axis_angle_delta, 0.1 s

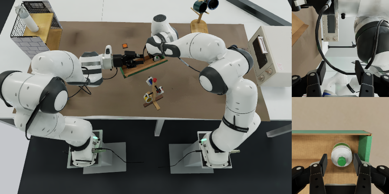R 548 -47 54, 0 0 -100, 43 -90 0, 52. L 407 49 229, 8 -100 0, 0 0 100, 56. Camera -203 21 1079, 40 0 -92, 1 -100 0

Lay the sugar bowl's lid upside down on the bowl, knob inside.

right position: -0.4 -0.4 0.8; rotation: -0.14 -0.56 0.82 0.3; gripper: 5.2
left position: 0.0 0.0 0.0; rotation: 0.97 0.08 0.23 0.1; gripper: 5.6
